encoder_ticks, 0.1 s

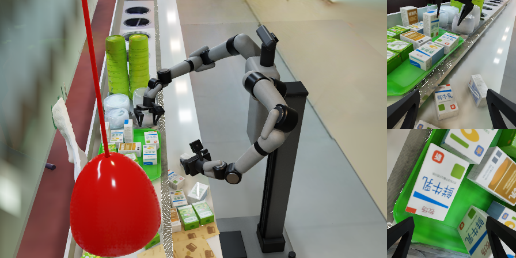R joints -43 41 -44 -104 -24 10 -75, 514 -76 229, 13 27 -95, 85 47 25, 78. L joints -31 94 -71 -110 62 -41 -45, 342 228 252, 44 -87 -22, -88 -47 11, 73. Camera 464 1584 1324, -8 -82 -56, -99 10 0
1561,2514,1552,865,1780,2163,1199,78,1694,3114,1244,802,2755,1581,1541,73

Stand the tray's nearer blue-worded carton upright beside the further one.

1577,2499,1583,871,1854,2217,1186,78,1694,3114,1244,802,2755,1581,1541,73
